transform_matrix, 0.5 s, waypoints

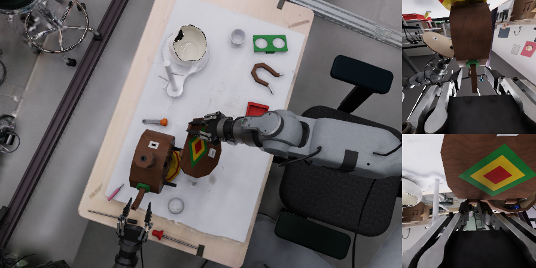R 505 -323 176, 66 35 -66, -37 92 12, 22. L 482 -61 155, 38 -88 28, 92 40 1, 52. Camera 399 -233 1037, 8 -11 -99, -78 -62 1
right matrix: -0.652 -0.365 0.664 0.505 -0.162 0.923 0.349 -0.323 -0.740 0.120 -0.662 0.176; gripper: 0.022
left matrix: 0.117 0.916 0.383 0.482 -0.252 0.400 -0.881 -0.061 -0.961 0.007 0.278 0.155; gripper: 0.052

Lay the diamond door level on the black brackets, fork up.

right matrix: -0.588 -0.336 0.736 0.487 -0.150 0.939 0.309 -0.407 -0.795 0.071 -0.603 0.194; gripper: 0.000
left matrix: 0.116 0.916 0.383 0.482 -0.253 0.400 -0.881 -0.061 -0.961 0.005 0.278 0.156
